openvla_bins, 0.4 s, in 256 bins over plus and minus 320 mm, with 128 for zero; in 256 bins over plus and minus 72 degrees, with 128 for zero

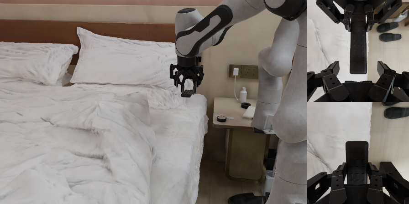R 162 -54 1504, -4 99 15, 98 7 -19, 39. L 142 -73 1395, 6 81 58, 98 6 -19, 74. Camera 734, 0 -94 -34

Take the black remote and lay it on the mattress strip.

128 128 128 128 128 128 1 129 133 133 128 128 128 198
